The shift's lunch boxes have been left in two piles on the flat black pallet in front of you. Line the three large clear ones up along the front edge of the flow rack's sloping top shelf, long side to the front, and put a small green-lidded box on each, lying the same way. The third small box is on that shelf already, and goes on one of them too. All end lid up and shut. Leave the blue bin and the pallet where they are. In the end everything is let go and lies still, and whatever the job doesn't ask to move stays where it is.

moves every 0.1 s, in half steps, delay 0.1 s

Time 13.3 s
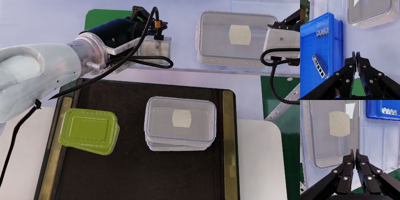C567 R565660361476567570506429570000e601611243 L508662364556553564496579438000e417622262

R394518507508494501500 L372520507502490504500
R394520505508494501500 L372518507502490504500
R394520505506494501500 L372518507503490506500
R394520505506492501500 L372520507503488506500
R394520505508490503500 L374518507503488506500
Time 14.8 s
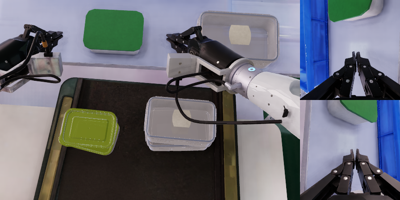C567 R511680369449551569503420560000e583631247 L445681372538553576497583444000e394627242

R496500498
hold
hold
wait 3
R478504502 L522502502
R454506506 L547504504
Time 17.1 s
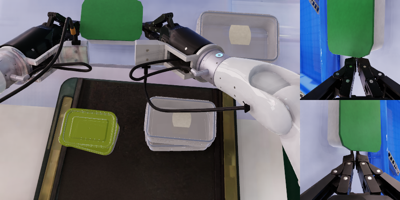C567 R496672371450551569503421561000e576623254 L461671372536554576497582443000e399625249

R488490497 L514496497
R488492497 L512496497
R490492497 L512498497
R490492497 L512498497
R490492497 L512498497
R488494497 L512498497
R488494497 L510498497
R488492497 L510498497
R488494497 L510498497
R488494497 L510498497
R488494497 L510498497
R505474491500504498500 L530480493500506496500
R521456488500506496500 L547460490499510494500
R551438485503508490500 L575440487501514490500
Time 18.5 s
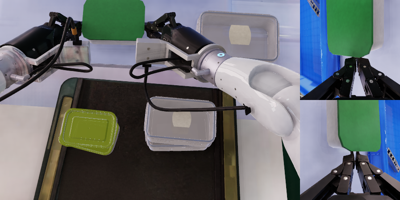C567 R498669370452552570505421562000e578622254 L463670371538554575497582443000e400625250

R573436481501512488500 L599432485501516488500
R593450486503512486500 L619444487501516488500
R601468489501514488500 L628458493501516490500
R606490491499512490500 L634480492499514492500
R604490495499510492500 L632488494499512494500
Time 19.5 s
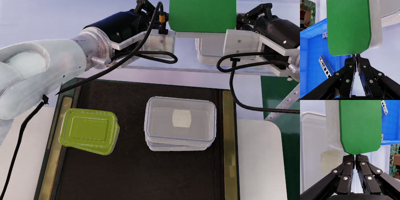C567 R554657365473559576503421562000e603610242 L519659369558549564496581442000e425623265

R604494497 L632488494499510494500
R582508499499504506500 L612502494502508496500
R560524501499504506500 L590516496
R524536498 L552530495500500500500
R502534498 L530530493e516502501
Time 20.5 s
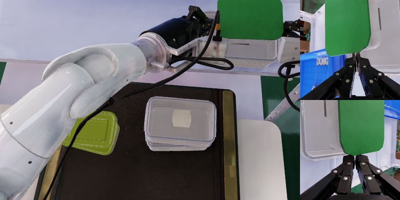C567 R575664366471558576504421562000e609612235 L540665368562548562495581442000e439623269

R516506497 L481504508
R514506497 L488504505
R514506497 L490504505
R514506497 L491504507
R514506497 L491504507
R510504499 L490504505
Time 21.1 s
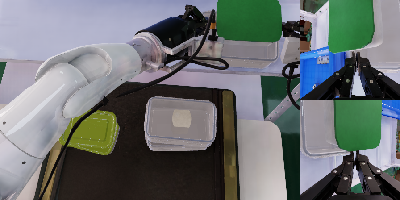C567 R576664365472558576505421562000e609612235 L538665368562548562495581442000e437623268

R508504499 L494502503
R504502500 L496502502
hold
hold
R509484483 L485488485498498502500
R517468464 L469474471496496502500
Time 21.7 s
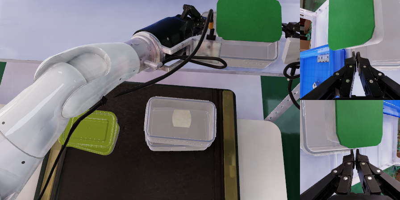C567 R577664364472559576505422562000e610611233 L537665368561549562495581441000e436623268

R521456446 L454460456496500502500
R518450434 L441456447494504499500
R503468425498494504500 L438474435493514489500
R491488422497492506500 L439492429492522483500
R476520416495490510500 L429526426488518483500e398522441
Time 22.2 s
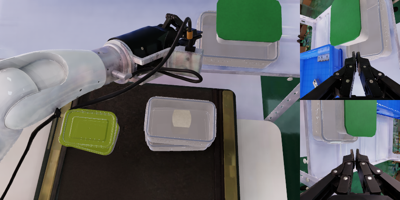C567 R581655349470559575505422563000e619608221 L528657352569549554493578438000e421622264

R468534416495488510500 L425542424486514483500
R468556429493490511500 L424566435487506489500
R465566443493490511500 L425584446486500495500
R466586459491494509500 L434598458488498503500
R469592473493498507500 L435602472489492507500
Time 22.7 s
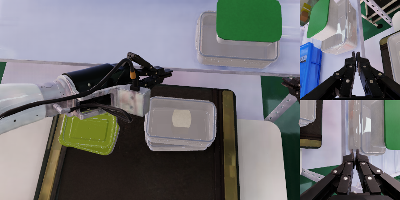C567 R573669331458560568505427568000e623612209 L512669336578546543494573432000e402629249

R468596477494498505500 L438604477489490509500
R464600475492498505500 L442604477491492509500
R464598479492498503500 L444606477491492511500
R466598479492500501500 L442606477489490511500
R468602479492502499500 L442602479491490513500
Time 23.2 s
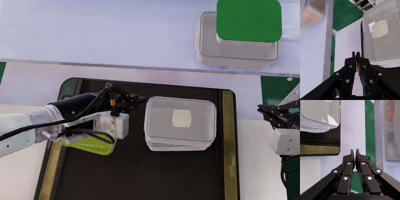C567 R566694325456563564506431572000e621621207 L497695330571555544494567426000e397635240

R468602479492502499500 L442604479491488515500
R473602490494502499500 L453608488493486517500
R484606501496504496500 L466608497496486518500
R493588509 L486586503499490516500
R495568510500500498500 L501564508501494514500
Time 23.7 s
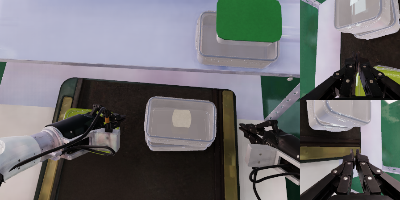C567 R561720322459568561506435576000e615632209 L483721329556567549495561421000e397639236

R497530512 L507532505501496508500
R493506507 L510510499
R494496505 L506500497
R496496504
R496498502
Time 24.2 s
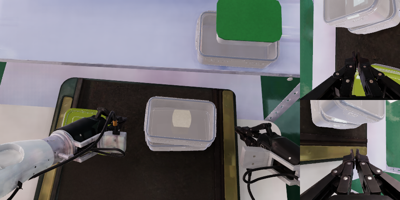C567 R561727323460568561506435576000e612636210 L484727330551570551494562421000e401642237

R496498502
R496498502
hold
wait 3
R478502504500498502500 L524502500500502498500
R455504510501496506500 L546504500
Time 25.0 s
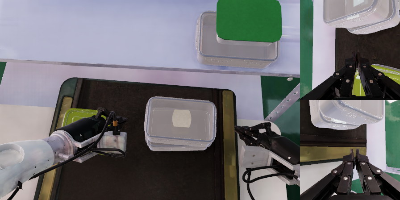C567 R560726324459568561506435576000e611637211 L485727330551570550494561421000e402643237

R439504511501494506500 L564504500
R437506510499494506500 L570504498502502498500
R450504506500494504500 L562500496
R464506501500496504500 L546502494500504496500
R476504498 L532500495
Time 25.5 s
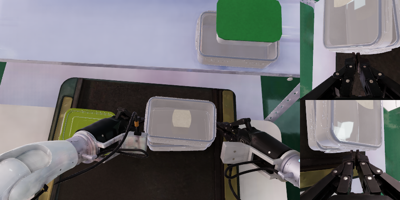C567 R546727326453565560506435576000e607640215 L499728329553569550493562422000e408647240

R478498498 L522496500
R480476496 L520472498499504494500
R481454494 L520448496499510488500
R480442496500496498500 L518432502501508486500
R477444492500498496500 L515430509503506486500
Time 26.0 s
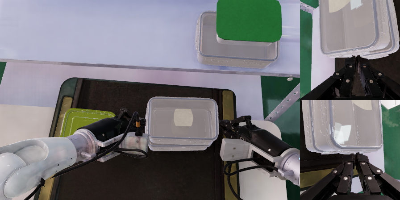C567 R546722327455566560508436576000e609638215 L499725328556568547492560421000e408645241

R481466492 L518454502503506492500
R479488494502494500500 L516474503499500494500
R481498492 L520484500
R481498492 L520486498
R481498494 L520486498
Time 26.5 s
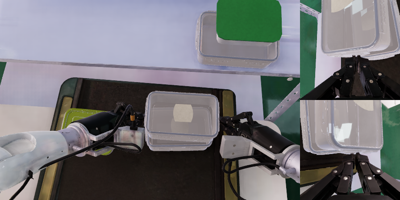C567 R546716327456566561507435576000e611634216 L499719329559566546493561421000e405641242

R481498494 L520486498
R481498494 L520486498
R481498494 L520486498
R481498494 L520488496
R481498494 L520488496
R481498494 L520488498
R481498494 L520488498
R481498494 L520488496
R463478495501492508500 L502466498503504492500
R444458497503486512500 L484446499503506490500
R424420501506486518500 L464416507505504488500
R414400502508486519500 L455394508507506487500
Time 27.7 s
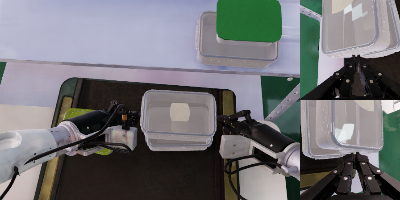C567 R542711327451564559505434575000e611633217 L495713329563564545492562422000e400638240

R410390500510482519500 L448384507507504487500
R409392496508480519500 L450386504507504489500
R409392494508482519500 L450388500507504493500
R409392496508482517500 L452388500507502493500
R413398514507486511500 L454392522508498499500
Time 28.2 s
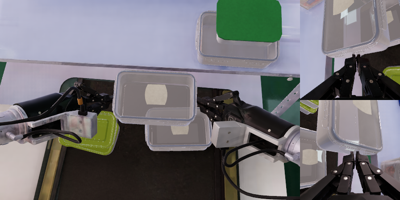C567 R524683329435550557506429570000e610629223 L477685331568556548495568427000e389626236

R417402536507492505500 L457400540508494503500
R438436568505500493500 L475426577509490511500
R454468590503508486500 L491456601505486516500
R473490607502512482500 L510470616506486518500
R482494612502514482500 L519474621505486516500
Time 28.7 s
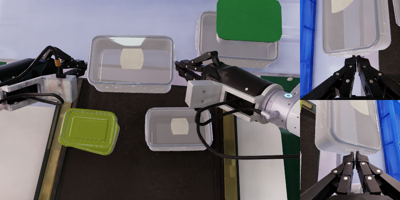C567 R514670347439551561506427568000e602623237 L467674348555561556496569428000e391618243

R484510596501514484500 L521490605505488516500
R483522582501512484500 L522504590505488514500
R486532545499508490500 L523516552505494508500
R485528517501502494500 L524520522502498504500
R488522501 L518520504
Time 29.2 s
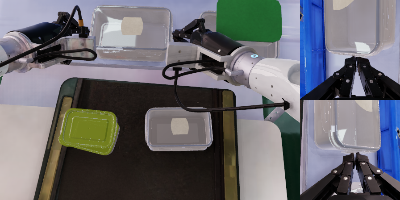C567 R514676368455559567505426568000e587618251 L466677370539566564496571429000e404615257

R490514497 L514514501
R502502498 L498502502
R516498497 L484496501
R519486492 L486494503
R521478488 L490498503
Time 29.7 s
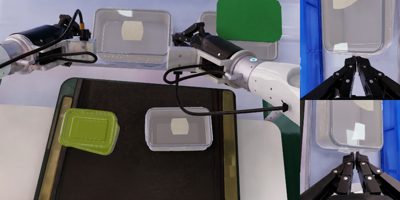C567 R515677367454558567505426568000e589618250 L465679370540566563495571430000e404616257

R524452476 L500500502
R533430467 L504500502
R545430462 L520500498
R552446457 L534502497
R558472455500498500500 L552502493
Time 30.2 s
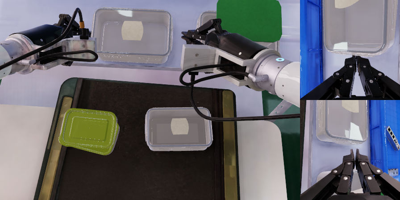C567 R521664359453558567504426567000e598613245 L467679370540566564496571429000e405616257

R560488456500498504500 L564504492
R564502454498498504500 L572502492
R562500454498496504500 L574504491
R560496456 L573504489
R560500454498500504500 L573504487
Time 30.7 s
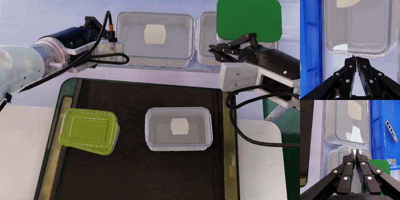C567 R537660346449556565504426567000e611612232 L483679368540566564496571430000e412618261

R558500453500498504500 L573504487e541518514
R562500454498498504500 L575504487e544518516
R556500457 L571504488
R553498461 L565502488
R530502477 L541502492
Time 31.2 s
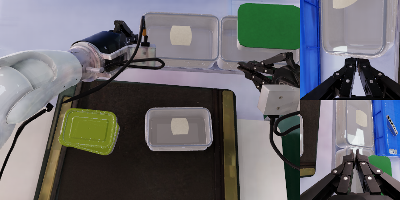C567 R550659335447555564505426567000e618612220 L498680366539566564496571430000e420621265

R511502491 L520500494
L504500500
hold
R502502498
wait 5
L491482485496500500500
L479464470492500501500
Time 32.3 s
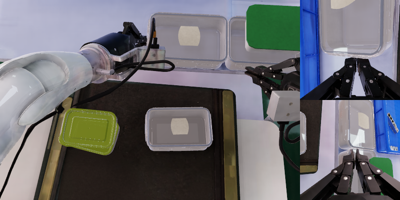C567 R552659334447555564505426567000e620612217 L500680364540567562495570428000e420620265

R502508500 L468446455488504497500
R502516498 L459440445487506491500
R504538496 L461462441490512481500
R505556493500500498500 L470492438494518474500
R509584487498502496500 L472532430494514472500
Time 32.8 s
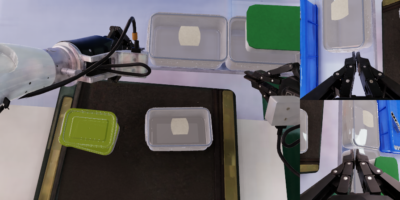C567 R552665333447556564504426567000e620614216 L497669350553567552493564424000e410615261

R511600489498502496500 L473554424494512474500
R511614483495502494500 L477578428492508481500
R509612485496504496500 L478592438491502485500
R509612485497502494500 L485602445493500493500
R511614485497504494500 L486610451494498497500
